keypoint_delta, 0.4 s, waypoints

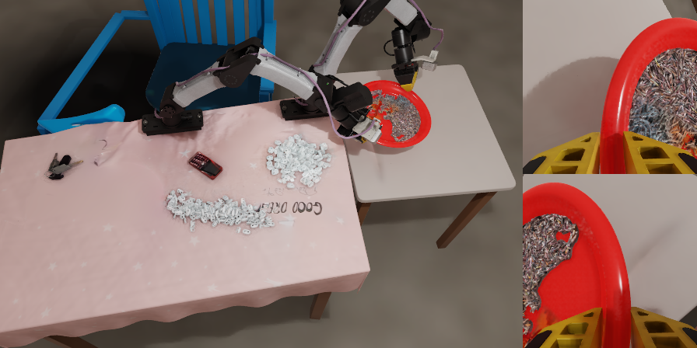R 316 1107 813, 66 75 -4, -55 46 -70, 17. L 481 1112 1011, 24 72 -65, -49 -49 -72, 14. Camera 1239, -1 85 52, 100 1 0

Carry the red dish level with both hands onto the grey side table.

R545553519502496512513491515 L505543542526498507518493503
